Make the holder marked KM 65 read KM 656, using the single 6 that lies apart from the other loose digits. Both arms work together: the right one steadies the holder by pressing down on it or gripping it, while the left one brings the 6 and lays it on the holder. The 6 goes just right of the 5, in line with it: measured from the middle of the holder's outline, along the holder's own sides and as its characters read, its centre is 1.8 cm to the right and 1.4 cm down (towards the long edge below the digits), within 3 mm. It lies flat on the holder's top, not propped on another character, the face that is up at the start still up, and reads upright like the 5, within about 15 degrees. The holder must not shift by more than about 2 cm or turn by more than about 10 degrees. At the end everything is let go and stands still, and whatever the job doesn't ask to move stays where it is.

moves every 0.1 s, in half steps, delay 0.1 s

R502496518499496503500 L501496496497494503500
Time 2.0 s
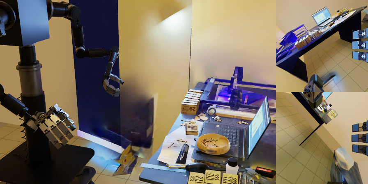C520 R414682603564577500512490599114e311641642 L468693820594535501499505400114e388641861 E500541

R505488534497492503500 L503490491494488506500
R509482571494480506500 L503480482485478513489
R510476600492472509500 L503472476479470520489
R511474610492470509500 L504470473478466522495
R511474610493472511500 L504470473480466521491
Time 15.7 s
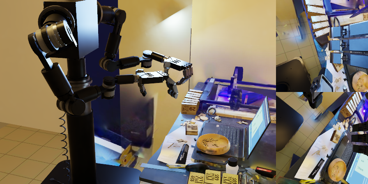C520 R522657671497599509406494533114e417639592 L561662728482598500598518505020e456636748 E500541

B518491502
B518491502
B518491502
B518491502
B518491502
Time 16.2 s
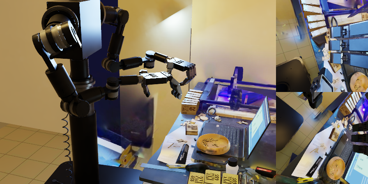C520 R527657668497599509406494533114e422639589 L565662725482598500598518505020e460636744 E500541

B518491502
B518491502
B518491502
B517491502
B518492502
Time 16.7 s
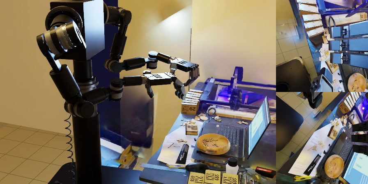C520 R532657665497599509406494532114e427639585 L570662722482598500598518506020e465636741 E500541

B518492502
B518492503
B518491503
B518491502
B518491502
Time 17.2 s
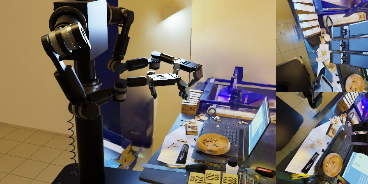C520 R537657662496599509405494532114e432639581 L574662719482598499598518506020e469636737 E500541

B518491502
B518491502
B518491502
B517491502
B517491502
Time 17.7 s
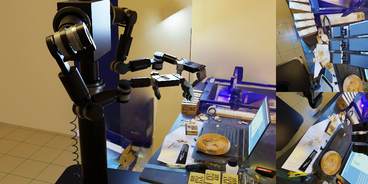C520 R542657659496599509405494531114e438639578 L579662716482598499598518507020e474636734 E500541

B513493502
B509495501
B505497501
hold
hold
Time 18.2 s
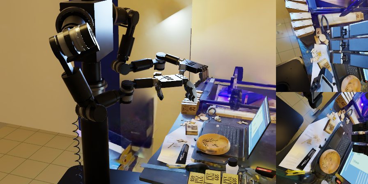C520 R545657657496599509405494531114e441639575 L582662714482598499598518507020e477636732 E500541

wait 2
R500514500e500514500 L498514500e498514498
R500528502e500528500 L500528500e498528498
R500536500e500536500 L500536500e498536498
R500536500e500536500 L500536500e498536498
R500536500e500536500 L500536500e498536498
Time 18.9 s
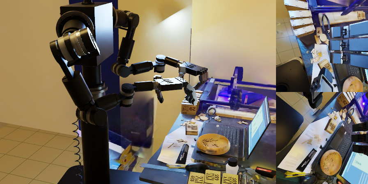C520 R545662657496600509405494531114e441644575 L582666714483598499598517507020e477641732 E500541

R500536500e500536500 L500536500e498536500
R500536500e500536500 L500536500e498536500
R500536500e500536500 L500536500e498536498
R500536500e500536500 L500536498e498536498
R500536500e500536500 L500536500e498536498
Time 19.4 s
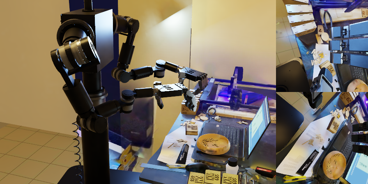C520 R545672657496600509405494531114e441654575 L582676714483598499598517507020e477651732 E500541

R500536500e500536500 L500536500e498536500
R500536502e500536500 L500536500e498536500
R500536500e500536500 L500536500e500536498
R500536500e500536500 L500536500e500536498
R500536500e500536500 L500536500e498536500
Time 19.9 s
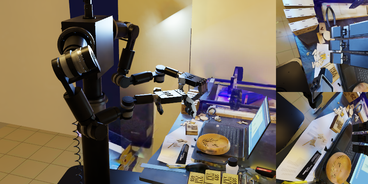C520 R545680657496600509405494531114e441661575 L582684714483598499598517507020e477658732 E500541

R500536500e500536500 L500536500e498536500
R500536500e500536500 L500536500e498536500
R500524500e500524500 L500524500e498524500
R500512500e500512500 L500512500e500512498
R500506500e500508500 L498506500e500506498
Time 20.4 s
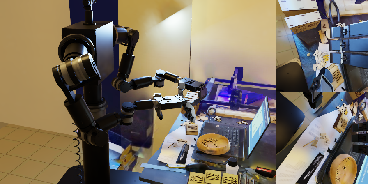C520 R545687657496599509405494531114e441669575 L582691714482598499598518507020e477665731 E500541

R500504500e500510502 L500506500e500510498
R500506500e500512502 L500506500e500512500
R500508502e500508500 L500508502e500508500
R500504500e500506500 L500504500e500506500
R500504500e500508500 L500506500e500508500
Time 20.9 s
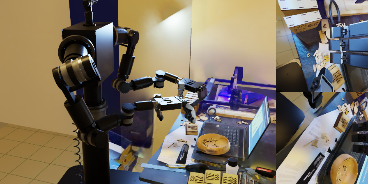C520 R545688657496600509405494531114e441670575 L582693714483598500598517507020e477667731 E500541

R500506500e500510500 L500506500e500510498
R500506500e500512502 L500506500e502512498
R500506500e500510500 L500506500e500510498
R500506500e500508500 L500504500e500506500
R500506500e500508502 L500506500e500508500
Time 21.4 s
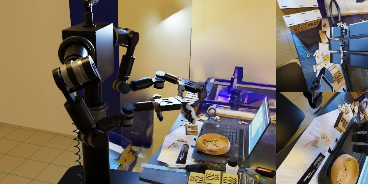C520 R545689657496599510405494531114e441671575 L582694714483598500598517507020e477668731 E500541

R500506500e500510502 L500506500e500510498
R500506500e500512502 L500506500e500512498
R500506500e500510500 L500508500e500510500
Re500506500 Le500506498
Re500506502 Le500504498
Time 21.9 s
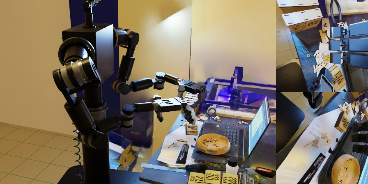C520 R545690657497600509405494531114e441672575 L582695714483598499598517507020e476669732 E500541

Re500506502 Le500506498
Re500506502 Le500506500
Re500506502 Le500506498
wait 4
L495508503
L489516505
L479534509e460512540
L472546512500498500500e446512553
L467554516
